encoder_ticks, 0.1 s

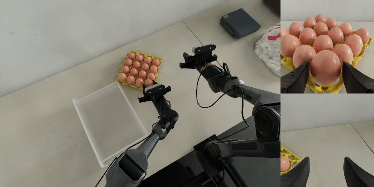R joints -20 91 -36 -17 -27 13, 403 -418 173, 88 -20 -42, -22 -98 -1, 48. L joints -68 159 -128 83 57 -110, 398 -200 66, 94 -10 -34, -10 -100 1, 47. Camera 117 -13 755, 35 -17 -92, -46 -89 -1
1818,3082,1638,1856,1741,2194,48,1275,3855,589,2988,2700,800,47

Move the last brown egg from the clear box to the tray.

1818,3082,1638,1856,1741,2194,47,1275,3855,588,2988,2700,800,57
